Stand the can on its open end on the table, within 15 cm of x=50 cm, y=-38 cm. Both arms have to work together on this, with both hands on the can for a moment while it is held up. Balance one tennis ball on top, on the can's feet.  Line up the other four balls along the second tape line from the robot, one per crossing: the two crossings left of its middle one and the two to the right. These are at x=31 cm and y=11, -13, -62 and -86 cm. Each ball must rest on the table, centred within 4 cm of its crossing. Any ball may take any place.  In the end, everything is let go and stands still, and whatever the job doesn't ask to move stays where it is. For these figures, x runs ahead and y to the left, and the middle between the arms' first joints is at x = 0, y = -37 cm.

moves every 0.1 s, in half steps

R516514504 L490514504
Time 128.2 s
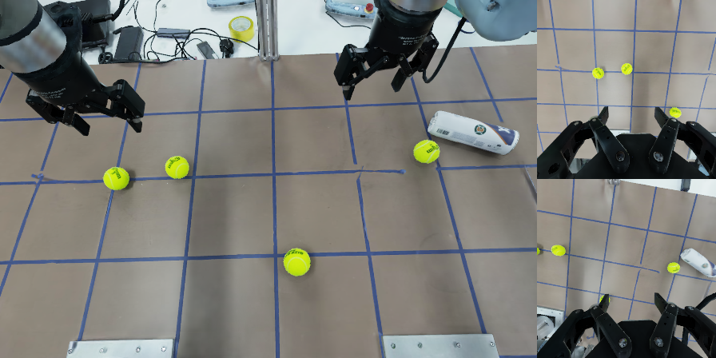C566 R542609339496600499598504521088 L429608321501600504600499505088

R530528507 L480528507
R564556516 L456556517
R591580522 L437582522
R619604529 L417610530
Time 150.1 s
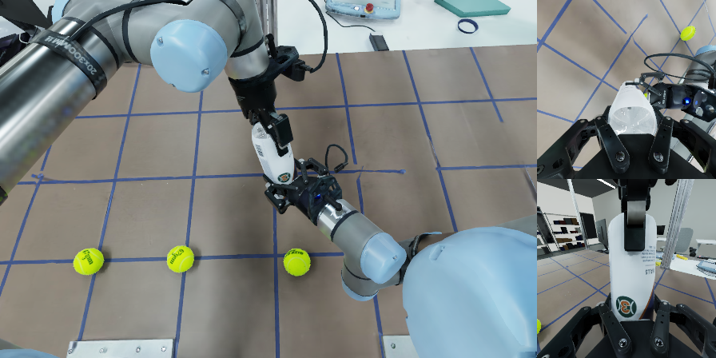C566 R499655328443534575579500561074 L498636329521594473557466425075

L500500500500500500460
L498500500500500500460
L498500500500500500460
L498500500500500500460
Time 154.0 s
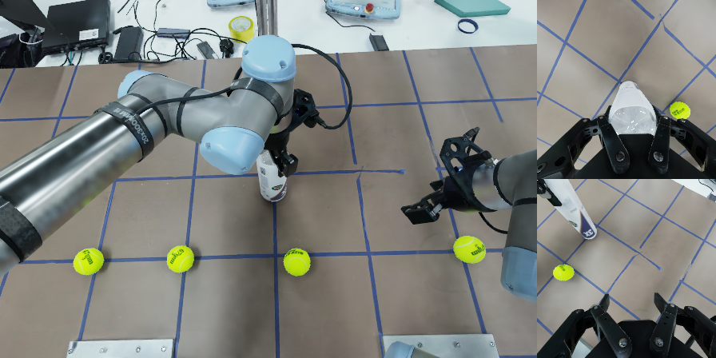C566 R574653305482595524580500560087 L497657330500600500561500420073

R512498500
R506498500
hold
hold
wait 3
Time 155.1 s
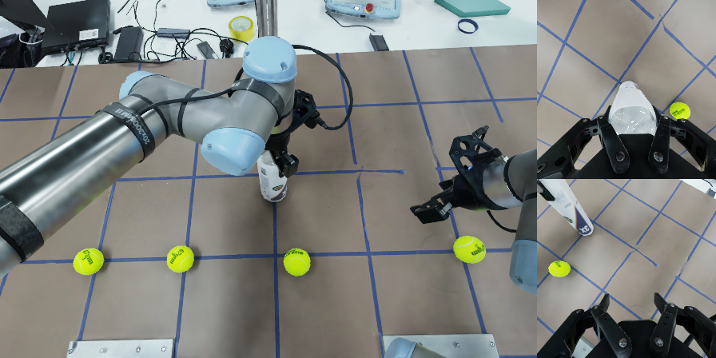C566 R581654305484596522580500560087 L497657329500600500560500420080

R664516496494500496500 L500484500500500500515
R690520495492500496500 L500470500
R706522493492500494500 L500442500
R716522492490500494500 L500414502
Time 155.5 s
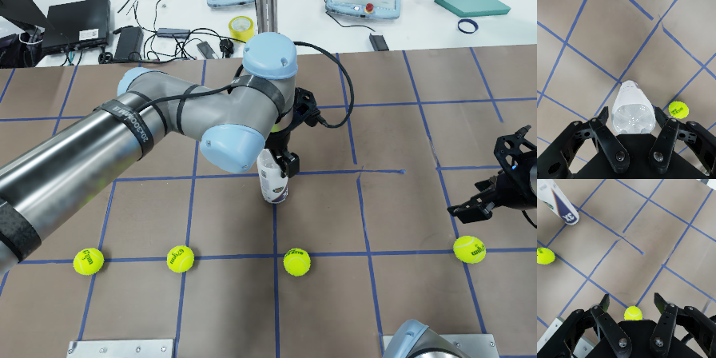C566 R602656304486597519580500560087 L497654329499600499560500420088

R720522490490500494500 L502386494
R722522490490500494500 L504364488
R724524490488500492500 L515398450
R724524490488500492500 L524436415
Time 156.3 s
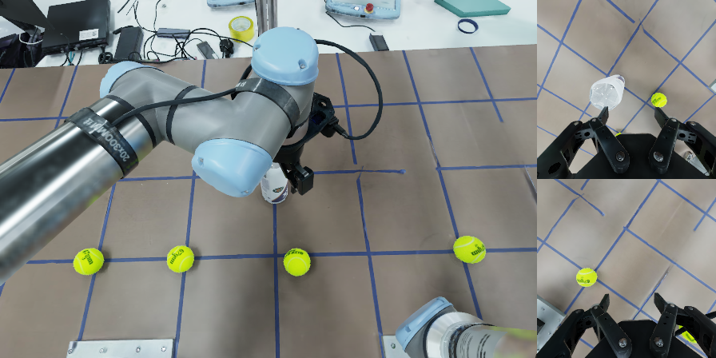C566 R656661303492599510580500560087 L503643312500600499560500420088

R726524492488500492500 L540584359
R726526492490500492500 L540590359
R726526492490500492500 L540594361
R724526492490500492500 L538596363
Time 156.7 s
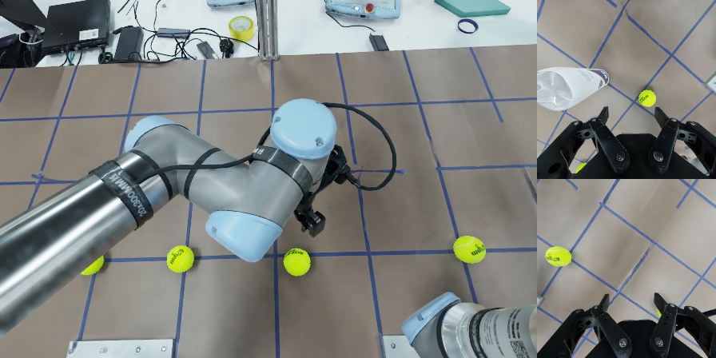C566 R683663302496600506580500560087 L508654295500600499560500420088

R722528492490500492500 L535598373
R720532492490500494500 L533598383
R696544493492500496500 L526592405
R674554492494500496500 L520588424
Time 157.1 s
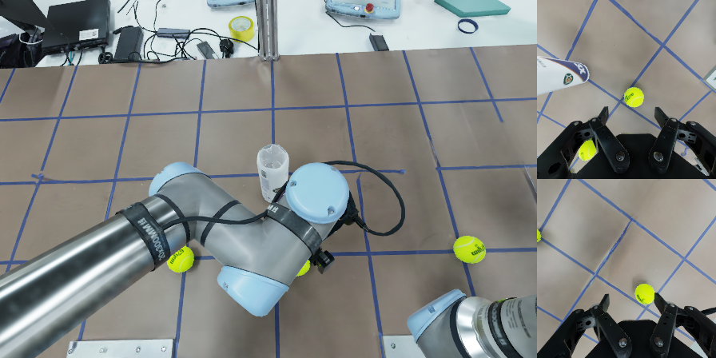C566 R709667301499600502580500560087 L512666281500600500560500420088

R628560495 L513574448
R588562496 L509562466
R552548497 L505542480
R528532499 L502526490
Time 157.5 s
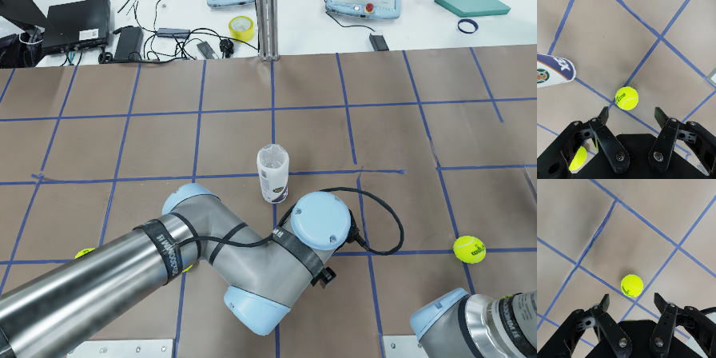C566 R722673301500600501580500560087 L513674276500600500560500420088

R514520498 L500514496
R506510500 L500506498
R504506500
R502504500
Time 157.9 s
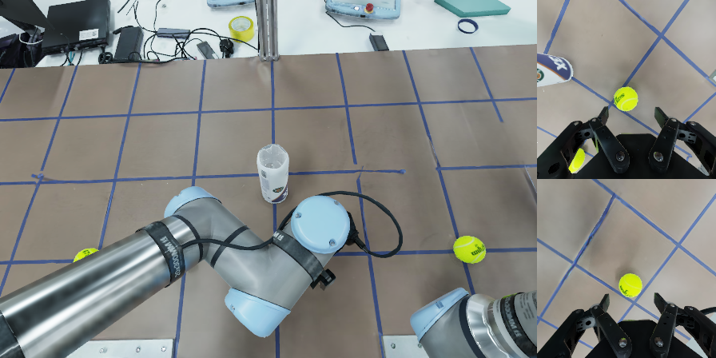C566 R723675300500600501580500560087 L513675276500600500560500420088

hold
hold
hold
hold
hold
L500496502
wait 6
R500520500 L494520506
R502538498 L490538510
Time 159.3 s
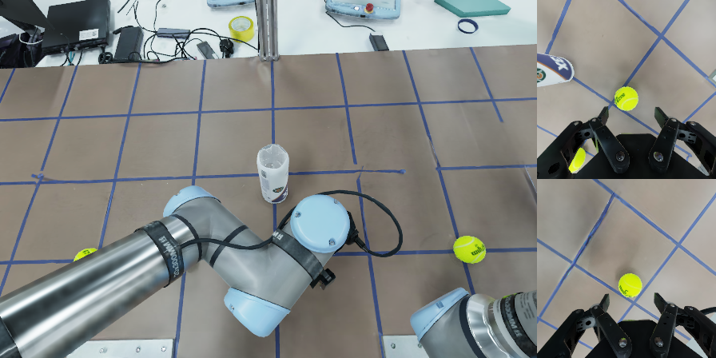C566 R723676300500600501580500560087 L513675276500600500560500420088

R502572498 L486572512
R502600496 L486602510
R502606496 L490608506
R502604498 L492606504
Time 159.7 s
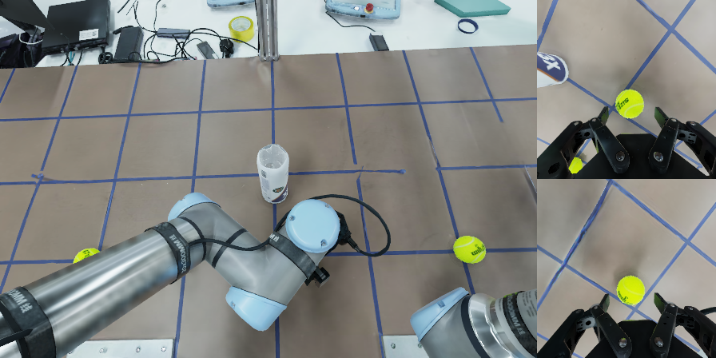C566 R724686300500600501580500560087 L512685278500600500560500420088

R500586498 L494590500
R500568498 L496574498
R500546500 L498550498
R500528500 L498532498
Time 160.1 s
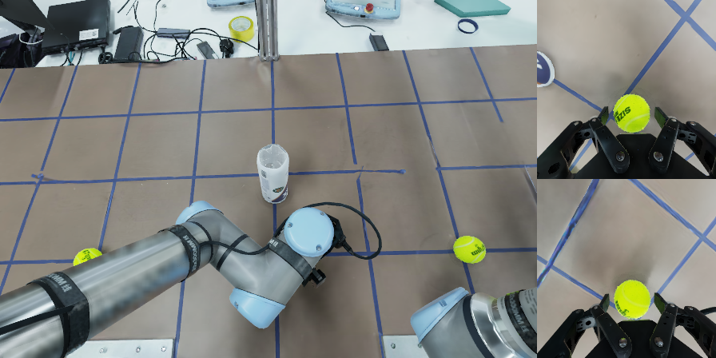C566 R724694300500600501580500560087 L511693278500600500560500420088

R500516500 L498518498
R500508500 L498510498
R498504500 L498508496
L498506496
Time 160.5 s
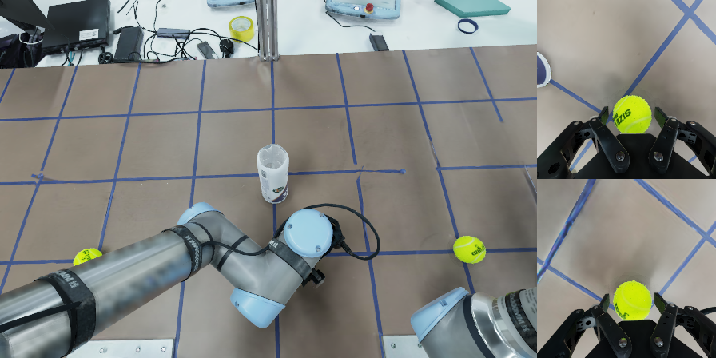C566 R724696300500600501580500560087 L511695278500600500560500420088

L500504498
hold
hold
hold
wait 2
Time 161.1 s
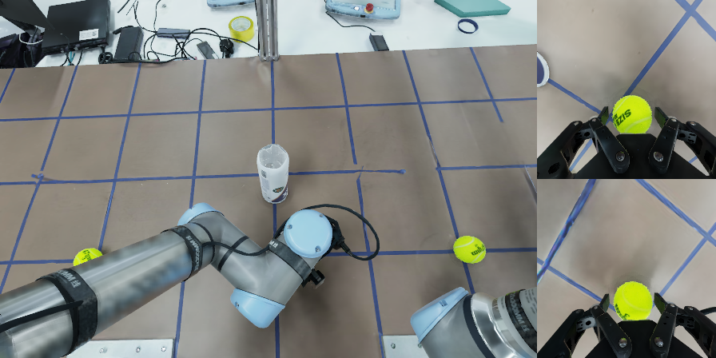C566 R724696300500600501580500560087 L511696278500600500560500420088

R500498500498500500460 L500498498500500498460
R500498500498500500460 L500498498500500500460
R502498500498500500460 L500496500500500500460
R502496500
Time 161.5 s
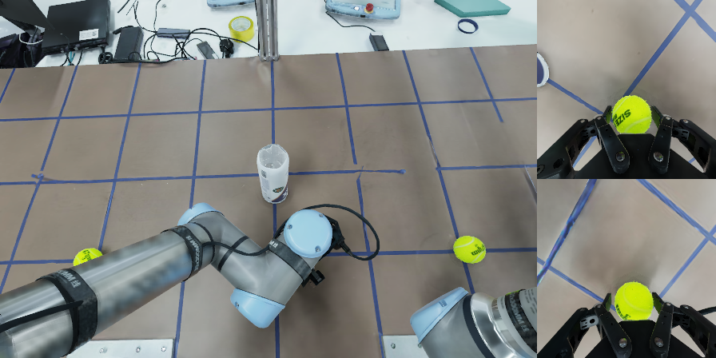C566 R723696300500600500580500560080 L511696278500600500560500420077

R504476500500500498460 L500486500500500500460
R502456500500500500460 L500476500500500500460
R478418497500500498460 L500452502502500498460
R454386497500500498460 L500432502502500498460
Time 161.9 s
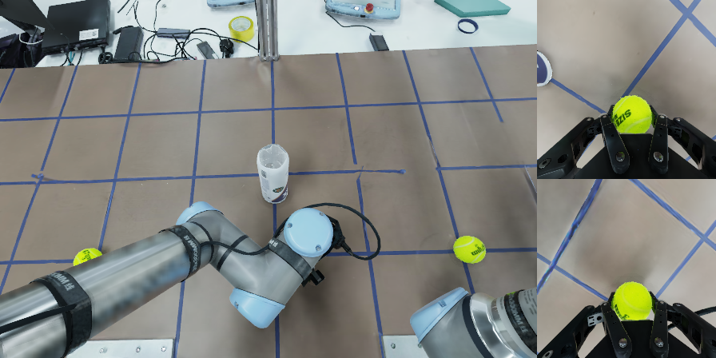C566 R723691300500600500580500560067 L511693278500600499560500420065

R404384492 L498406510
R358394486 L496386516
R322422481 L493372530
R298446479 L489362540
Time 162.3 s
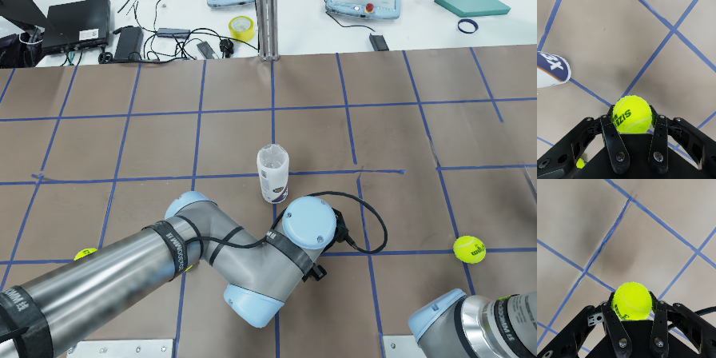C566 R708679299500600500580500560067 L511681279500600500560500420065

R287468477 L485362556
R281482476 L480364568
R277492476 L478370579
R275496474 L474376589
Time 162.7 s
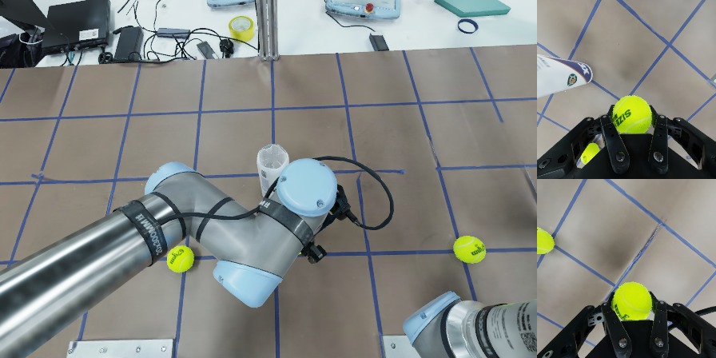C566 R685676296500600500580500560067 L509667286500600500560500420065

R275498474 L471384599
R275498474 L469390607
R275500474 L467396613
R275500474 L467402617
